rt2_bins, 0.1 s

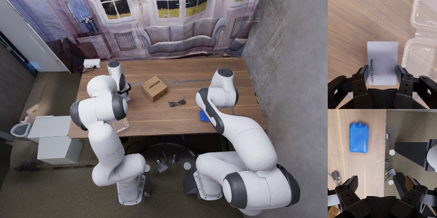R 323 -250 300, -5 2 -100, -100 -1 5, 85. L 578 310 120, -2 3 -100, -54 84 3, 50. Camera -166 43 1245, 48 -2 -88, -6 -100 0

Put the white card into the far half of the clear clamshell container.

0 128 128 128 128 128 128 0 125 139 126 128 128 124 226
